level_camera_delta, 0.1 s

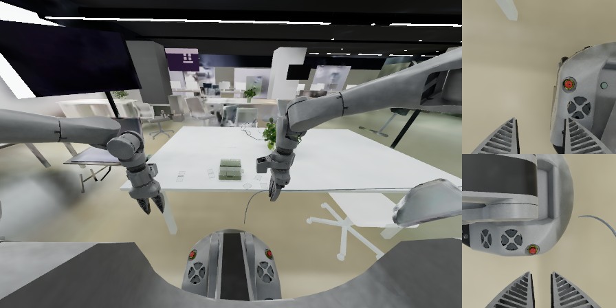R 199 469 420, 0 100 0, 2 0 100, 20. L -334 523 381, -1 100 0, 99 1 12, 50. Base. Camera 601, 1 50 87, 100 -2 0

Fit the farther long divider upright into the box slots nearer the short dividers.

R500500500500500500501 L500500500500500500501 B510500500
